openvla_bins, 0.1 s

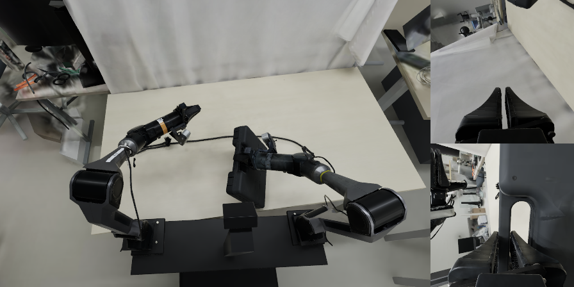R 85 54 828, -84 -5 54, 47 45 76, 15. L -68 -123 828, 79 -47 40, -25 35 90, 6. Camera 956, -1 -45 -89

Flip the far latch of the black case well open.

128 128 128 128 128 128 0 132 132 131 127 130 134 15
